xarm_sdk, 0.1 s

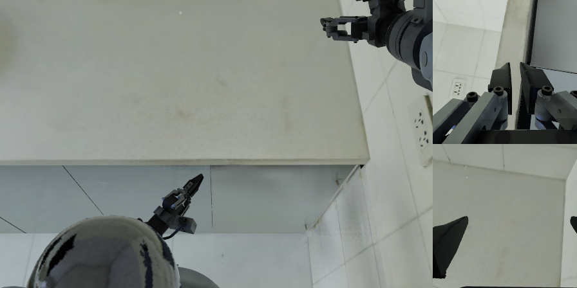R 538 -332 775, 78 23 -58, 26 -96 -2, 98. L 376 -52 370, 77 -63 7, -5 -17 -98, 13. Camera -17 -101 1327, 46 1 -89, 2 -100 0
right.set_servo_cartesian([537.7, -331.6, 775.0, -177.6, -54.5, 13.4])
right.set_gripper_position(850)
left.set_servo_cartesian([376.0, -52.2, 370.3, -86.2, -9.4, -129.7])
left.set_gripper_position(110)

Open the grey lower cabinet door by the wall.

left.set_servo_cartesian([380.0, -64.3, 361.2, -85.2, -6.5, -129.3])
left.set_gripper_position(100)
